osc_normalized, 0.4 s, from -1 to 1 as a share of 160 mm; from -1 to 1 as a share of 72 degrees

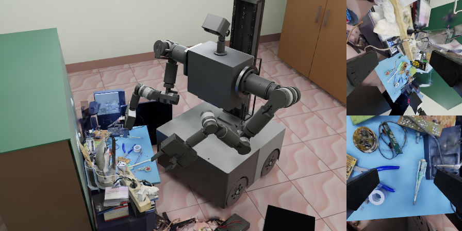R 426 -381 81, 24 -20 -95, -64 -77 -1, 86. L 580 90 222, 55 -50 -67, 50 -45 74, 86. Base. Camera 1393 990 1324, -58 -58 -56, -71 71 0

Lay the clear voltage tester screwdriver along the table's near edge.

[-0.224, 0.063, -0.160, -0.120, -0.020, -0.123, 0.35, 0.000, 0.000, 0.000, 0.000, 0.000, 0.000, -1.00, 0.002, -0.001, 0.001]
